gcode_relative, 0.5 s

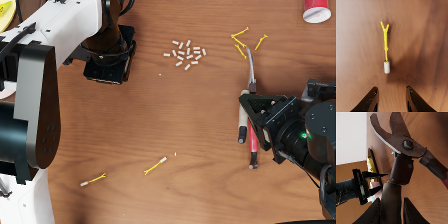R 308 -33 86, 65 66 -37, -30 -22 -93, 20. L 392 195 27, 3 0 -100, 99 -16 3, 25. Camera -8 -1 868, 36 11 -93, 6 -99 -10

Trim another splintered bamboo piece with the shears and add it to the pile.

T1 G91 G1 X0.0 Y0.0 Z0.0 A0.0 B0.0 C0.0 S0.0
T2 G91 G1 X0.0 Y0.9 Z0.3 A0.0 B0.0 C0.0 S24.3
